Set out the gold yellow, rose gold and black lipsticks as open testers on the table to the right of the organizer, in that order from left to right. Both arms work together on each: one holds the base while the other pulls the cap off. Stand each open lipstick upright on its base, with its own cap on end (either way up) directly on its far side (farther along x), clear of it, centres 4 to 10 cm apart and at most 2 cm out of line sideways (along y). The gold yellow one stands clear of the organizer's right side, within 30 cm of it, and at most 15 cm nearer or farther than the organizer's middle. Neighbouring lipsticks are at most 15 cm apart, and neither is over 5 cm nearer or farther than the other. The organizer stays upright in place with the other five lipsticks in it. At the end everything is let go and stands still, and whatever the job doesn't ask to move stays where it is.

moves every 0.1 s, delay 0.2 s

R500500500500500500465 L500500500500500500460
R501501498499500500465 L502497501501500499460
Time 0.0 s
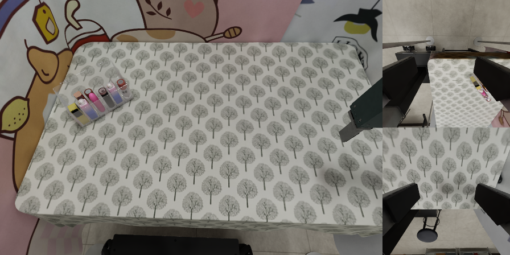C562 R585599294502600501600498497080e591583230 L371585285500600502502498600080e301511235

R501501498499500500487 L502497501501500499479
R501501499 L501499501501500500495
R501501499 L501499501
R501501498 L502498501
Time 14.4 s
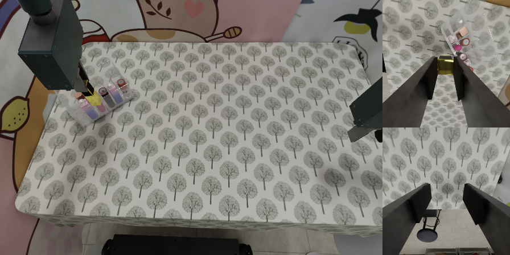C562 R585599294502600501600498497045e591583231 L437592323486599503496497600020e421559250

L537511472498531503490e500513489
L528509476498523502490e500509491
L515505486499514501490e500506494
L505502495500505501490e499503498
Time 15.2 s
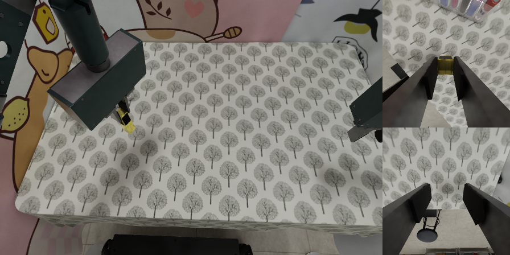C562 R585599294502600501600498497045e591583231 L458597307486599508553500585020e421567243

L500520501e500507492
L500558501e500518478
L500565497e499519475
L500533494e500509487
L500506497
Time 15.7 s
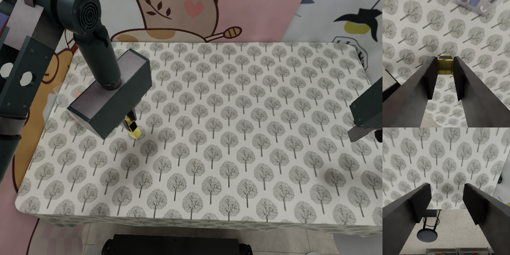C562 R585599294502600501600498497045e591583231 L458611308486599509553499585020e421570238

hold
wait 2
R498502501501499501500e499501499
R491507504502495502500e496503496
R481515508503490503500e493505493
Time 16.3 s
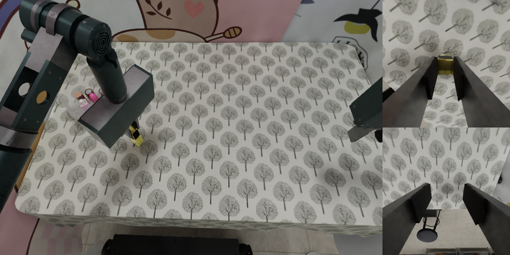C562 R585599294502600501600498497045e590583230 L458616307486599509553500585020e421572236

R471521511504485505500e489508489
R461526511505481507500e486510485
R451530511507479509500e483512481
R441532509509477511500e481513477
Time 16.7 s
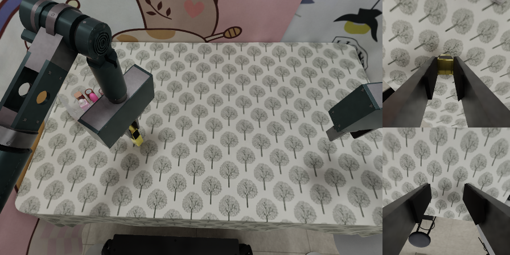C562 R576606299496600507599503515045e587586227 L458616307486599509553500585020e421572236

R432531506510476512500e479512475
R425528503512477513500e477511473
R420523500513478515500e476510471
R417518495514479516500e476509470
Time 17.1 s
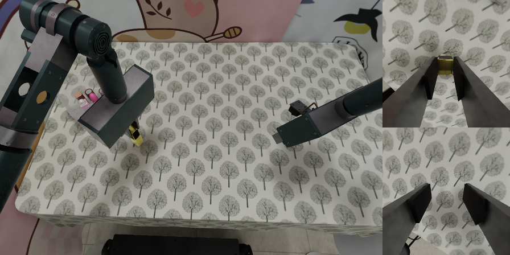C562 R549619305475595519585512551045e578591217 L458616307486599509553500585020e421572236

R417511493515482516500e476507469
R420505491515486516500e476505469
R424498490516489516500e476503469
R431493489515492515500e477501470
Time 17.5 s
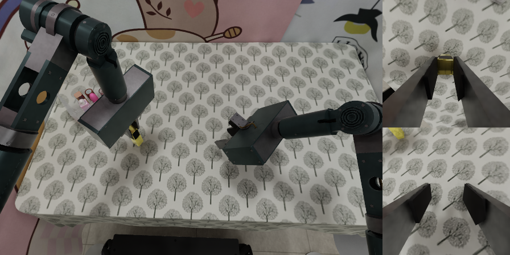C562 R513625305447580529563513577045e568594205 L458616307486599509553500585020e421572236

R440490490513495514500e479500473
R449489492512498512500e481498476
R457488492511500510500e483498478
R467489493508500508500e485497482
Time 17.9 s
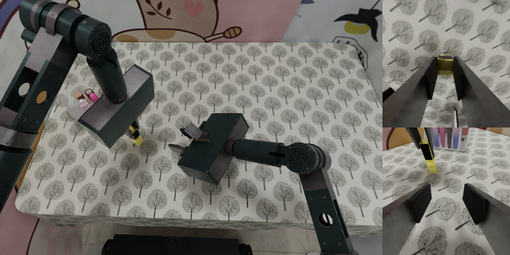C562 R484621303429558540552505585045e558595193 L458616307486599509553500585020e421572236

R475491495506501506500e488497486
R483493497505502505500e492498489
R490496498503501503500e495499494
R497499499e498499499
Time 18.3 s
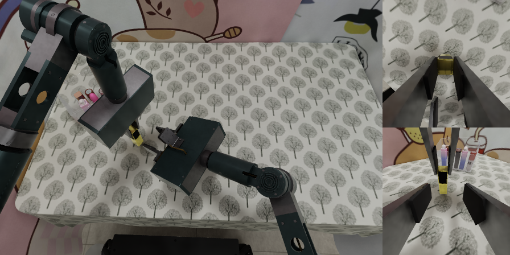C562 R471616302424544547553500585045e552594186 L458616307486599509553500585020e421572236

hold
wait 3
R495504502e500500505
R484513508500499501500e500500514
R474524512e500500522
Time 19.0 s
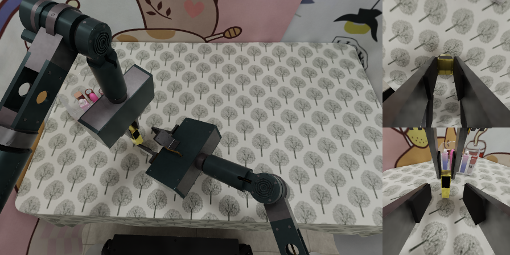C562 R469616301423542549553499585045e551593186 L458616307486599509553500585020e421572236

R472530513e500499526
R477530511e500498524
R487522508500500498500e500499517
R496510503e500499506
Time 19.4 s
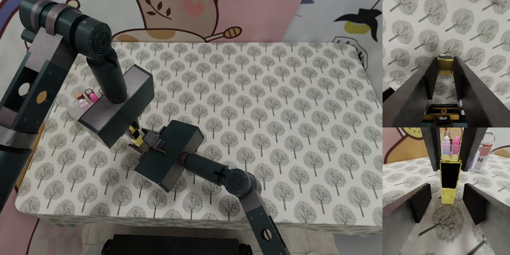C562 R459627306423541548553500585045e552593193 L458616307486599509553500585020e421572236

hold
hold
hold
hold
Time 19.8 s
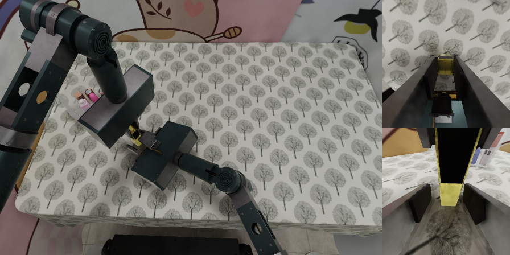C562 R457630308423542548553499585045e552593196 L458616307486599509553500585020e421572236

R500499500500500500460
R500500500500500500460
R500500500500500500477
R500500500500500500480
R500500500500500500480
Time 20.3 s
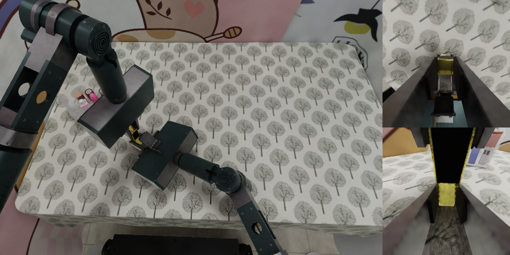C562 R457630308423543548553500585021e552593196 L458616307486599508553500585020e421572236

R500500500500500500480
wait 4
L500490501e499498504
L500472501e499493510
L500468501e500492511
R501503499 L501483501e500496506
L500497501
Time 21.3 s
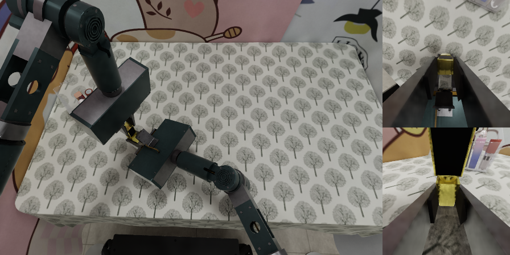C562 R456629308423542548552500585021e551593197 L457610307486599508552501585020e420571238

hold
hold
hold
R500500500500500500525
R500500500500500500525
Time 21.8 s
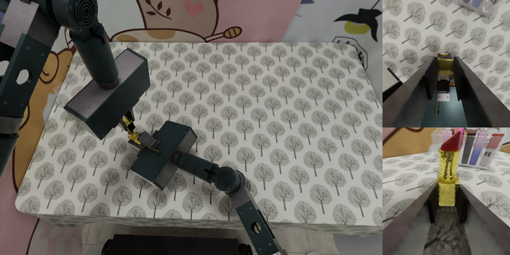C562 R456630308423542548552499585021e552593196 L458607308486599509553500585020e421570239

R500500500500500500516
hold
hold
hold
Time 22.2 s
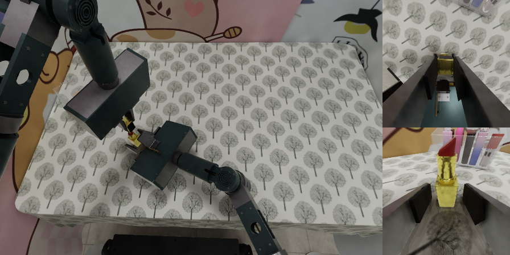C562 R456630308423542548552499585045e551593196 L458607308486599509553500585020e421570239

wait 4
R506497499e500500495
R522492494499500502500e499501482
R541488488e499502469
R552489483e500501462
R551493482500501499500e500499465
R536497486e500499476
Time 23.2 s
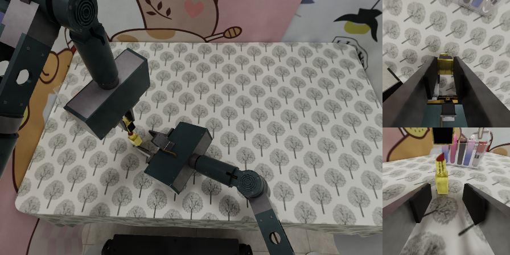C562 R468625304422541547552501585045e551593188 L458607308486599509553500585020e421570239

R514500494e500499490
R503501499
hold
hold
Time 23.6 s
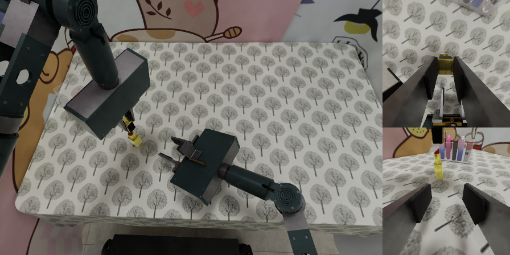C562 R480624299423542548553500585045e551593179 L458607308486599509553500585020e421569240

hold
L500501509e500496505
L500504528e500484518
L500504540e501476526
L499501531e501479521
L500498512e500491509
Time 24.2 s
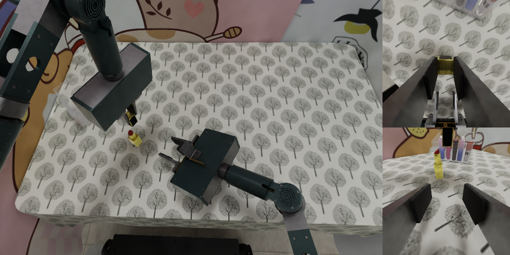C562 R480624299423542548553500585045e551593179 L458608315486599508553500585020e421566243

L500499502
hold
hold
hold
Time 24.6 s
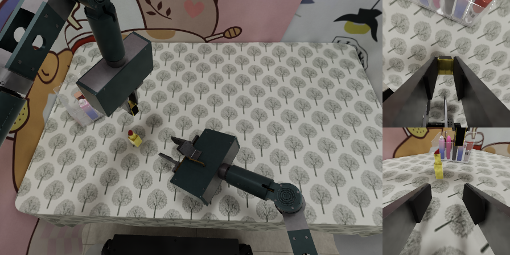C562 R480624299423542548553500585045e551593179 L458608321486599508553500585020e421562248

L500519501e500504496
L500554501e500511489
L500561497e500512487
L500530496e500506493
L500506498
hold
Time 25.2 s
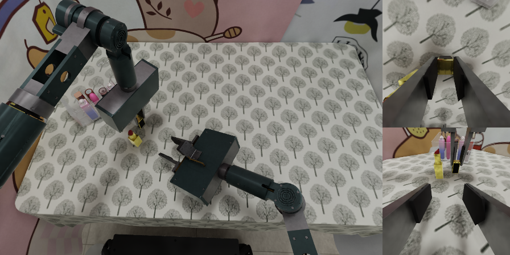C562 R480624299423542548553500585045e551593179 L458626321486599508553500585020e421565245

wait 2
L500500500500500500518
L500500500500500500518
L500500500500500500511
hold
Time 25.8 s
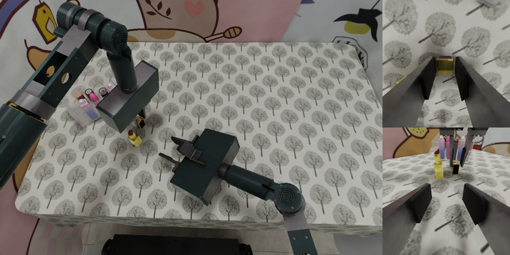C562 R480624299423542548553500585045e551593179 L458627321486599508553500585031e421565244

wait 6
L500490500e500499501
L500473500e500496504
L500471501e501495504
L500486502e501498502
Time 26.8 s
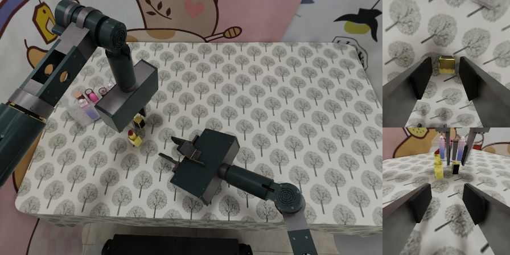C562 R480624299423542548553500585045e551593179 L458624321486599508553501585037e421565245

L500497501
hold
hold
hold
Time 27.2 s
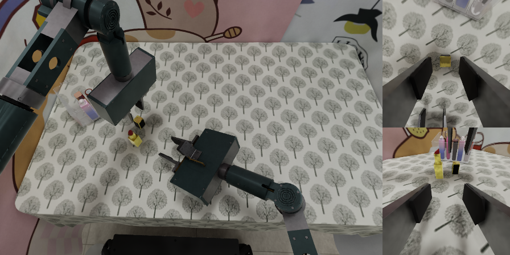C562 R480624299423542548553500585045e551593179 L458618321486599509553500585037e421563246

L496497503500499500500e500500500
L483490513502496500500e500498502
L466484523503492500500e500496503
L451481526503488500500e500493505
L440483523502486501500e499492506
L435488517500485501500e498492507
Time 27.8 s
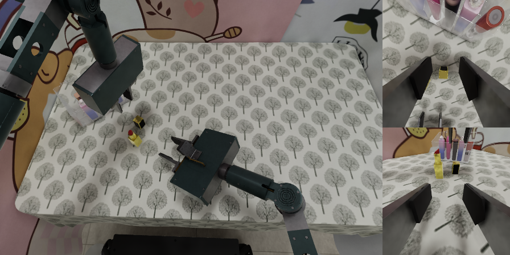C562 R480624299423542548553500585045e551593179 L448613328485598510545498589037e422562247

L438494509498486501500e498492507
L450498502498489501500e498494505
L470500499498493501500e499497503
L489500499e499499501
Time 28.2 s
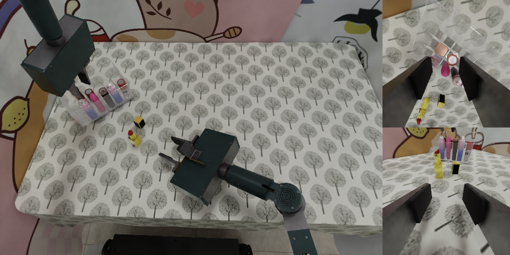C562 R480624299423542548553500585045e551593179 L420608335480598506526499597037e421559249

hold
hold
hold
hold
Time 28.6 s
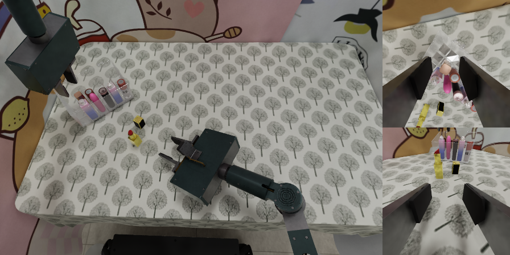C562 R480624299423542548553500585045e551593179 L414608335479598504521500598037e420558250

L502505499e500503497
L505513497500501500500e501506494
L505515496e501507493
L503508497e500504496
L500502499
hold
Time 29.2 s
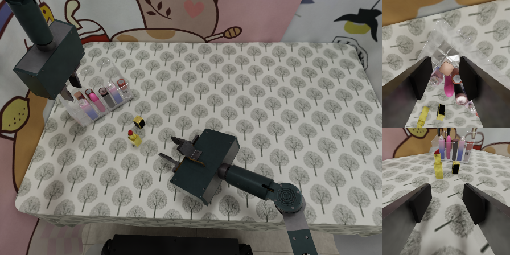C562 R480624299423542548553500585045e551593179 L416612334479598504522501598037e420560249

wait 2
L500504501e500501499
L500512502e500501499
L500514502e501501498
L500507500e501501499
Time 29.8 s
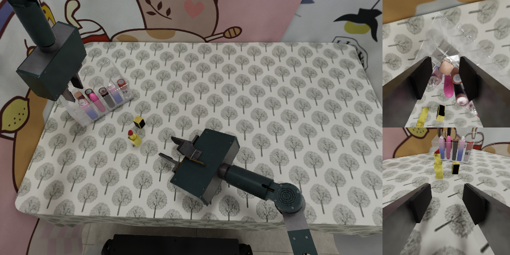C562 R480624299423542548553500585045e551593179 L416614335479598505522500598037e420560249

hold
hold
hold
hold
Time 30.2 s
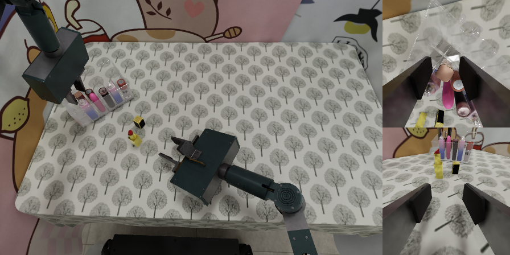C562 R480624299423542548553500585045e551593179 L416617335479598504522500598037e420560249

L501500500500500500463
L501500500500500500463
L500500500500500500478
L499500500500500500478
L500500500500500500478
